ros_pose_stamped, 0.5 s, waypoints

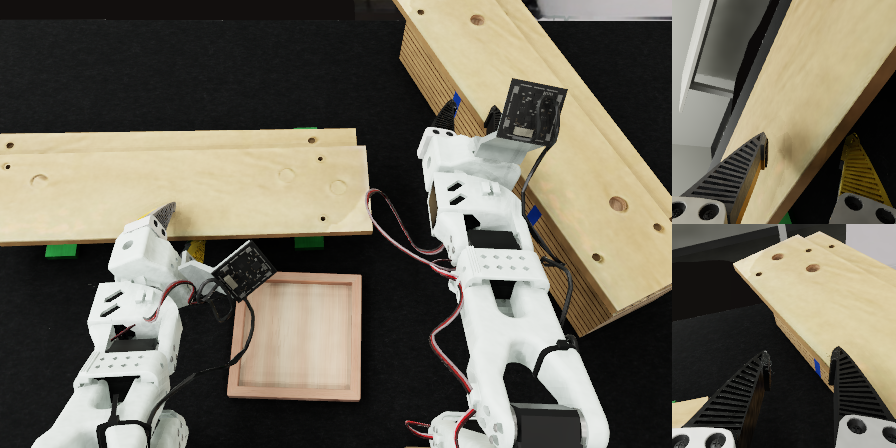R 293 -135 149, 95 -2 -31, -7 -99 -15, 27. L 217 126 76, 92 6 -40, -34 -41 -85, 38. Camera -13 -6 573, 43 -3 -90, 0 -100 3
right_pose: {position: {x: 0.2926, y: -0.1348, z: 0.1489}, orientation: {x: -0.807, y: 0.073, z: -0.584, w: 0.040}}
right_gripper: {position: 0.0266}
left_pose: {position: {x: 0.2174, y: 0.1264, z: 0.0762}, orientation: {x: -0.711, y: 0.439, z: -0.448, w: 0.318}}
left_gripper: {position: 0.0381}

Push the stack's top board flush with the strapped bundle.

right_pose: {position: {x: 0.2918, y: -0.1347, z: 0.1455}, orientation: {x: -0.811, y: 0.073, z: -0.579, w: 0.040}}
right_gripper: {position: 0.0248}
left_pose: {position: {x: 0.2178, y: 0.1264, z: 0.0767}, orientation: {x: -0.711, y: 0.439, z: -0.448, w: 0.318}}
left_gripper: {position: 0.0367}
